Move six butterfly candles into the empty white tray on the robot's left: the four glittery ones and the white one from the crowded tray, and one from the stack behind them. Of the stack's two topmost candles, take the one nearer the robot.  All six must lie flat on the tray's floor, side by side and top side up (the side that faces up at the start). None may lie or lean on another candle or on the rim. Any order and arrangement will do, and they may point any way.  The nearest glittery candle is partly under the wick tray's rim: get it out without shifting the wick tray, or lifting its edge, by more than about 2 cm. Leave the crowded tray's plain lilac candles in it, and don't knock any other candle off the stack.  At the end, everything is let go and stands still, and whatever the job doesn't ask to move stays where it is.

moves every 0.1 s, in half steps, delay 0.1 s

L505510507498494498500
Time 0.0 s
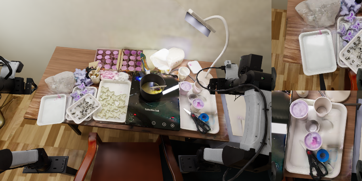C558 R602657348500588547600500499098 L381654346500587549600501498098

L510520517495490497500
L530544540491480493500
L549564560486472490500
L563586572482462486460
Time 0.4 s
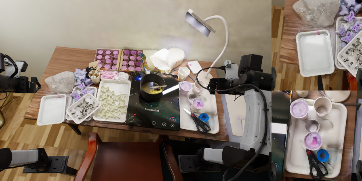C558 R602657348500588547600500499098 L385659350501589546600499501098

L566594580480454485460
L567590586481448482472
L569584589483448482490
L573580591485448482495
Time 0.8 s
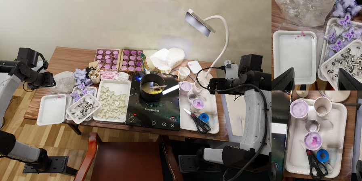C558 R602657348500588547600500499098 L397676364501594533598493518052

L578572596487448480500
L578568596489450481500
L580570592487452482500
L574568581490458483500
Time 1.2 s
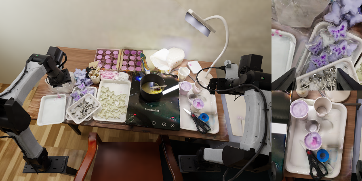C558 R602657348500588547600500499098 L410696379501598518590491543049

L564566570492464485500
L546562542492474489500
L533560522493484493500
L524538513497492496500
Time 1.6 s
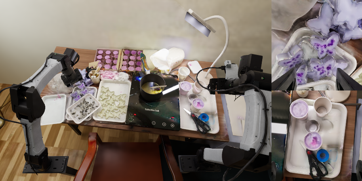C558 R602657348500588547600500499098 L417709386503599511583492555049

L519526507499498496500
L515518504
L510514501
L510512501
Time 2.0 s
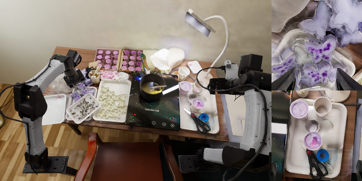C558 R602657348500588547600500499098 L418711387504599511582491556049

L508512501
L510510501
L508510501
L508510501
L508510501
L508510501
L508510501
L508510501
L508510501
L506506499
L504502499
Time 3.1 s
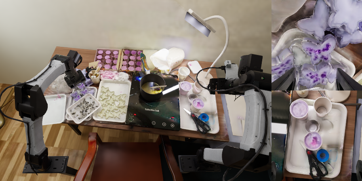C558 R602657348500588547600500499098 L419713387504599510582491556049

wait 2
L504504501
L506510503
L508522503498500500500
L510530503494498501500
